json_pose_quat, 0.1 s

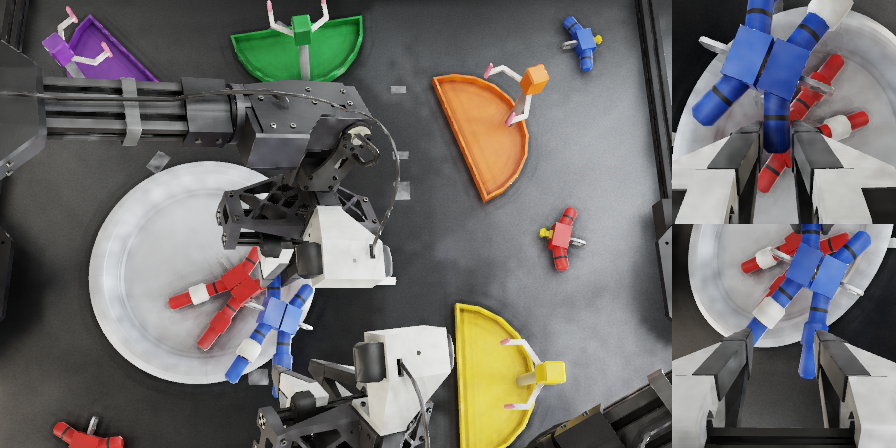R -109 34 143, 57 50 -65, 17 -85 -50, 33. L -10 63 87, -47 33 -82, -10 90 43, 14. Camera -160 2 802, 28 0 -96, 0 -100 0
{"right": {"position": [-0.109, 0.034, 0.143], "rotation": [0.274, -0.909, 0.000, -0.315], "gripper": 0.033}, "left": {"position": [-0.010, 0.063, 0.087], "rotation": [0.228, 0.101, -0.948, -0.200], "gripper": 0.014}}

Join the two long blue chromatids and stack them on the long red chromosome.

{"right": {"position": [-0.111, 0.016, 0.168], "rotation": [0.280, -0.907, -0.062, -0.309], "gripper": 0.034}, "left": {"position": [-0.005, 0.066, 0.085], "rotation": [0.230, 0.086, -0.950, -0.195], "gripper": 0.000}}
